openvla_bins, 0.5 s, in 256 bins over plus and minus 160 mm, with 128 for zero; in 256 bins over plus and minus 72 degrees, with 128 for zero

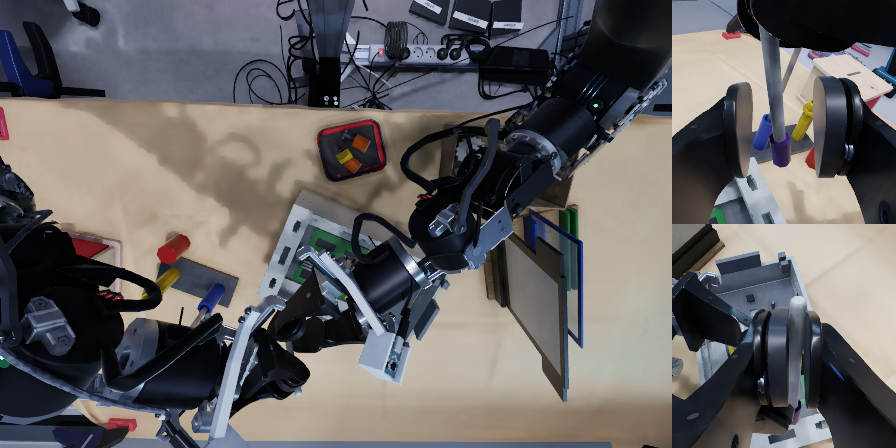R -42 149 328, 67 39 63, -65 72 25, 7. L -50 121 362, -80 59 14, -55 -60 -58, 29. Camera 553, -2 32 -95

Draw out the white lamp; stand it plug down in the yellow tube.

103 129 135 123 128 140 0 151 113 117 97 137 144 87
